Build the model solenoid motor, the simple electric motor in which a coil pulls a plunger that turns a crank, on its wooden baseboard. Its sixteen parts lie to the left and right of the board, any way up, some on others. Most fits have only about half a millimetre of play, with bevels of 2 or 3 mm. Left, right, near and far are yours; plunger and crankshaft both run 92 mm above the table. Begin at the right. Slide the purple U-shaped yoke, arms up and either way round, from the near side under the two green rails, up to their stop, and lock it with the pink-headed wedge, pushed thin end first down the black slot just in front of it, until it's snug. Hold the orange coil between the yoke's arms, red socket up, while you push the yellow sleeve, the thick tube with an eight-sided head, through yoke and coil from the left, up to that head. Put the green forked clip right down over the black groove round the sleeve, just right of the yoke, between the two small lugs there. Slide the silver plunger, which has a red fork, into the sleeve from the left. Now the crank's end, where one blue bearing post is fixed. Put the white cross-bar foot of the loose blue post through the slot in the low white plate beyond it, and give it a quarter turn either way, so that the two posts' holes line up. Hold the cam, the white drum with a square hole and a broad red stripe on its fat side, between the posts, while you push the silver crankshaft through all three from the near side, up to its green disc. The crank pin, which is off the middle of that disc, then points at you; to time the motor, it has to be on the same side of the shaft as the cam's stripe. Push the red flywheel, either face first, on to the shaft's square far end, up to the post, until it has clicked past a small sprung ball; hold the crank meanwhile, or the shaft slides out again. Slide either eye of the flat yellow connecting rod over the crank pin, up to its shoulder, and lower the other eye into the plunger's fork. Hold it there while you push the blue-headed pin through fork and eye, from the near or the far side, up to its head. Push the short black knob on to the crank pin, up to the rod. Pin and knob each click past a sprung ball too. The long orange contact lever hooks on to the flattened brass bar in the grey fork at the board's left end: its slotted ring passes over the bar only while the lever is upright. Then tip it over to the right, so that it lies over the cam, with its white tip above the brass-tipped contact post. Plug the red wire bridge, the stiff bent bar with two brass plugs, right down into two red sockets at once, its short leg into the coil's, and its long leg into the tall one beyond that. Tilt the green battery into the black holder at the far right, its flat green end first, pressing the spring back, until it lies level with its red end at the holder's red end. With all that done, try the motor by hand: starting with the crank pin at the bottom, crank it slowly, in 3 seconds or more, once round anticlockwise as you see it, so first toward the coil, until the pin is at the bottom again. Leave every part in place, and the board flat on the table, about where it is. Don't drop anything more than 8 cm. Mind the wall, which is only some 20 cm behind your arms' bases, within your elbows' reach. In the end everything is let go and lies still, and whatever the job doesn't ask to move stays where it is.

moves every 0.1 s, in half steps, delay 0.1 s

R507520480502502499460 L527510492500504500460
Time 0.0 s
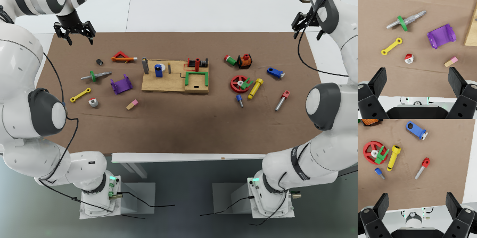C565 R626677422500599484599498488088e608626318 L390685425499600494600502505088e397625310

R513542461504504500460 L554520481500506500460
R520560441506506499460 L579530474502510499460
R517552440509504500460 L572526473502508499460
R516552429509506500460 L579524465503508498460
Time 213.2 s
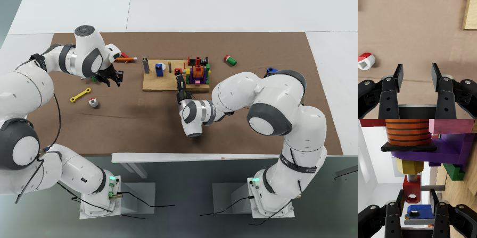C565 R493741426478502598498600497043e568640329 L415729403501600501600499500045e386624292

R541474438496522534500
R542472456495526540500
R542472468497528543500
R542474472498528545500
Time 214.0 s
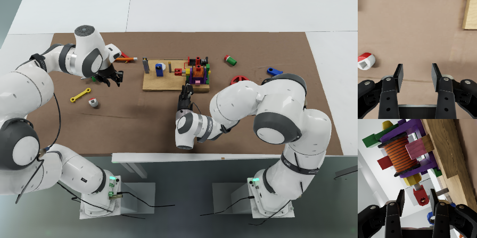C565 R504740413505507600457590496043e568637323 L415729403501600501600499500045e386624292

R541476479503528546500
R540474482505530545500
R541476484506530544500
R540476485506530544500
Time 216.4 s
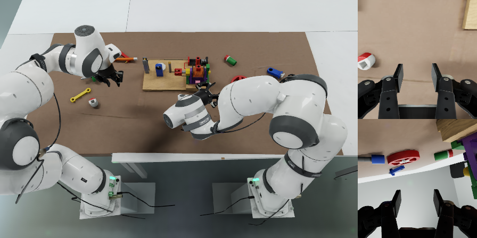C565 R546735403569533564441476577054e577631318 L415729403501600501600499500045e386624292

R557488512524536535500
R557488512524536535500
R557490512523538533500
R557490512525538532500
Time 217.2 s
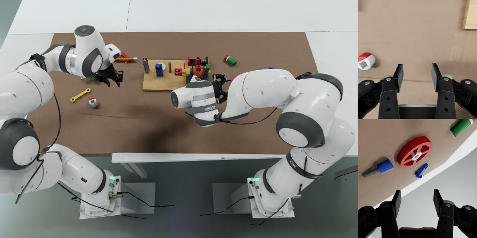C565 R561734405577545545487442581054e583629318 L415729403501600501600499500045e386624292

R556490515525538529500
R556492515527540528500
R557492516527540528500
R555492517528540526500
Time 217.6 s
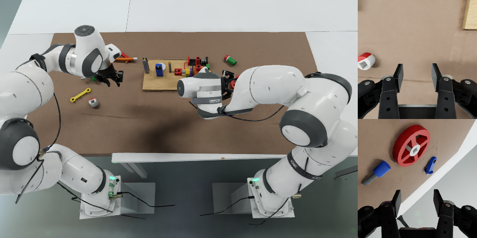C565 R568734406578551535512432572054e586628317 L415729403501600501600499500045e386624292

R555492517528540526500
R555492517528542526500
R555494517527542524500
R554494518529542523500
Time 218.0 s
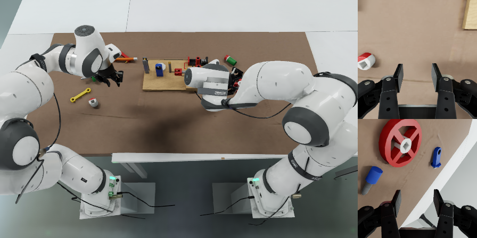C565 R576734408578557526535426557054e589628317 L415729403501600501600499500045e386624292

R554494518529542523500
R554494518528542521500
R554494518528544521500
R554494518529544518500
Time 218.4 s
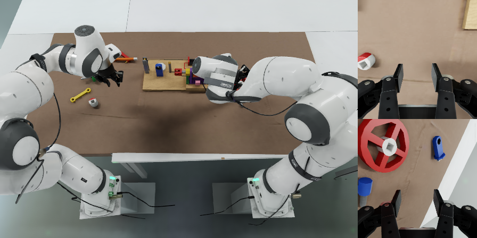C565 R583734411576563518554424536054e591627318 L415729403501600501600499500045e386624292

R553496521529544518500
R553496521529544518500
R552498519529544518500
R552496519528544517500
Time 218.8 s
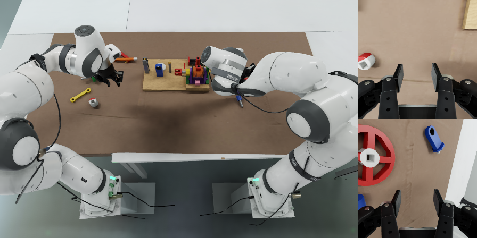C565 R589734413573568510567427511054e593627318 L415729403501600501600499500045e386624292

R552496519528546517500
R550496520528546517500
R549498523527546515500
R549498523527546515500
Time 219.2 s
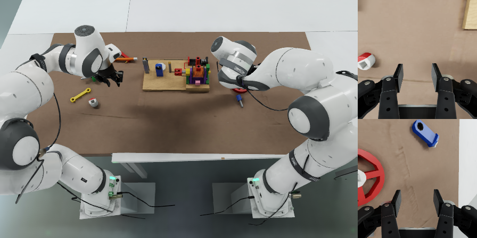C565 R595734416569573504573432488054e595627319 L415729403501600501600499500045e386624292

R549500523526546513500
R548502524526548513500
R548504524525548511500
R547504527525548511500
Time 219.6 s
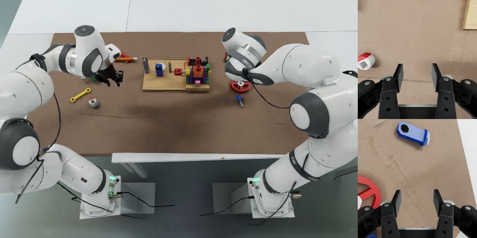C565 R602734419562579498571443458054e597627320 L415729403501600501600499500045e386624292

R545508528525548511500
R544510530522550511500
R544512530522550511500
R544514533521550509500
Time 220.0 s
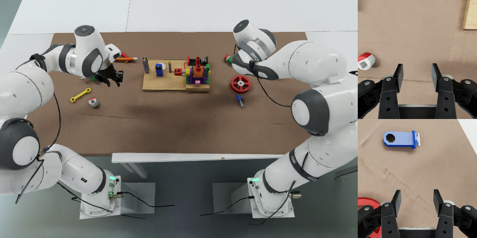C565 R608734421555583494561455435054e599627321 L415729403501600501600499500045e386624292

R545516535520550507500
R542518534520550507500
R542518534518550508500
R532516528512536505500
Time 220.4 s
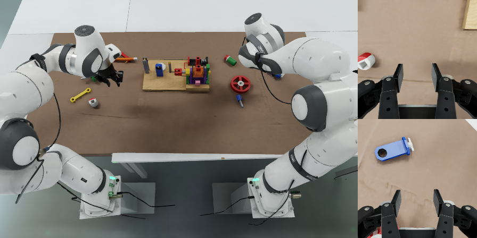C565 R613735425548587490544467417054e600628323 L415729403501600501600499500045e386624292

R531516526511534503500
R528516526511532503500
R527516524511530503500
R525514520507522501500
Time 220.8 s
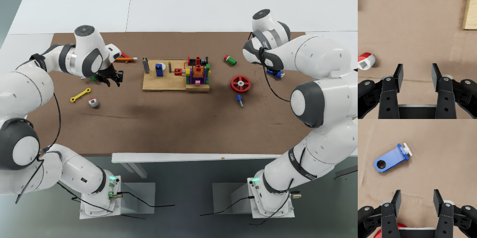C565 R616736427542590488530474408054e600628325 L415729403501600501600499500045e386624292

R524512519505522502500
R522514520505522502500
R523514521508526502500
R526514522508526502500
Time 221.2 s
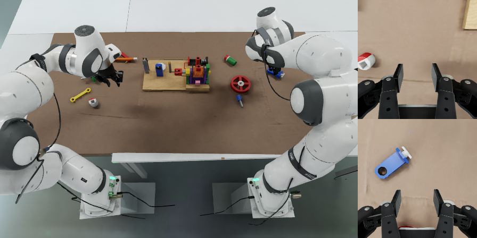C565 R617737429539591488519479404054e601629327 L415729403501600501600499500045e386624292

R524514519504518500500
R519512514502510499500
R516512512
R512512509
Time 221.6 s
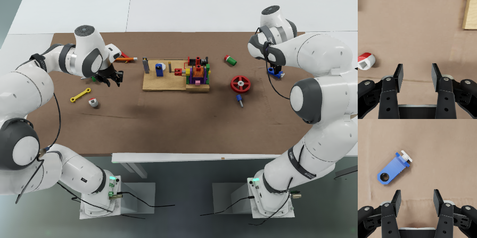C565 R619737430537592488512482402054e601629328 L415729403501600501600499500045e386624292

R512510509
R512510509
R511510508
R507508505
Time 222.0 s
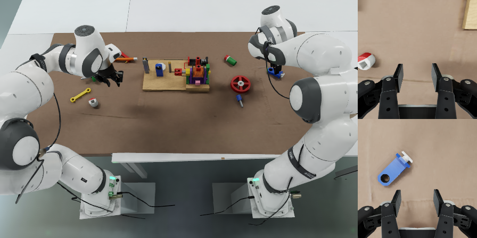C565 R620738431537592487511482402054e601630329 L415729403501600501600499500045e386624292

R504504503
hold
hold
R499496498
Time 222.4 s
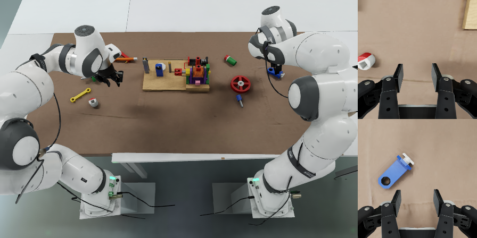C565 R621739431537592487510482402054e601630330 L415729403501600501600499500045e386624292

R501496497
R501496497
R501498497
R501498497
R501498497
R501498497
R501498497
R501498497
R501498497
R501498497
R501498497
R501498497
R501498497
R509500504504516503500
R517504511510532506500
R522508520514544508500
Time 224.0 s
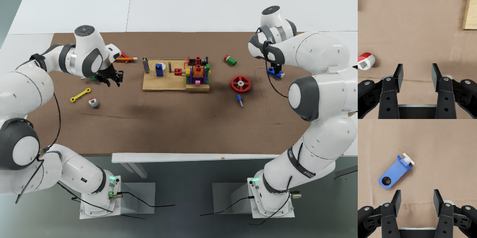C565 R621739432537592487507483402054e601630330 L415729403501600501600499500045e386624292

R524512526517550511500
R521516534517554511500
R520522539517554511500
R517526543517554511500
